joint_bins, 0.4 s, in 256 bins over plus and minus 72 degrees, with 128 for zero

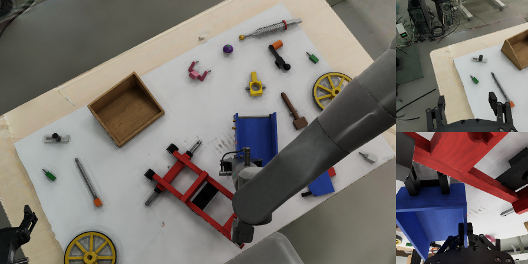R joints 89 26 -131 -114 -25 44 63, 358 -144 65, 40 -23 -89, 49 87 0, 5. L joints 4 15 -21 -116 14 54 -51, 465 317 194, 78 -22 -58, -28 -96 -1, 70. Camera 189 64 1038, 27 -16 -95, -51 -86 0

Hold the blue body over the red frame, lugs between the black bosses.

131 129 129 125 129 128 130 0 128 128 128 128 128 128 128 255
